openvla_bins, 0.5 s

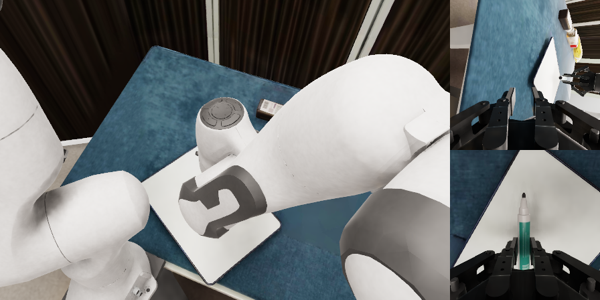R -6 103 855, 0 49 87, -32 83 -47, 16. L -397 11 880, 85 29 44, 53 -39 -75, 23. Camera 874, 0 -49 -87

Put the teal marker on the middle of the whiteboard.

104 137 132 128 128 128 0 128 128 128 128 128 128 67
